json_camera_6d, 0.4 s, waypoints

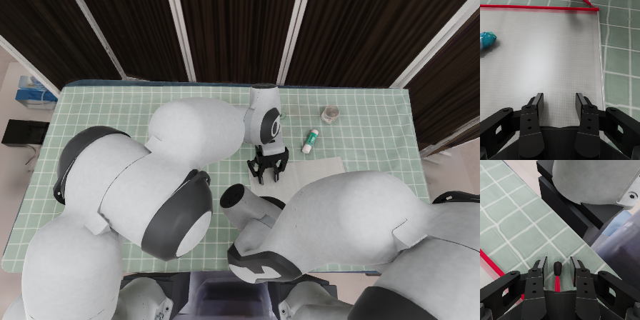R 117 289 809, 42 63 65, -66 71 -27, 30. L 98 64 886, 10 80 59, -98 19 -9, 41. Camera 878, 2 -33 -94
{"right": {"position": [0.117, 0.289, 0.809], "rotation": [0.630, 0.317, -0.709, -0.655, 0.707, -0.266], "gripper": 0.030}, "left": {"position": [0.098, 0.064, 0.886], "rotation": [0.179, 0.568, -0.803, -0.979, 0.187, -0.085], "gripper": 0.041}}

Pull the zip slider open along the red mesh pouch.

{"right": {"position": [0.118, 0.288, 0.806], "rotation": [0.640, 0.316, -0.700, -0.647, 0.714, -0.269], "gripper": 0.000}, "left": {"position": [0.098, 0.065, 0.890], "rotation": [0.177, 0.566, -0.805, -0.979, 0.185, -0.086], "gripper": 0.041}}
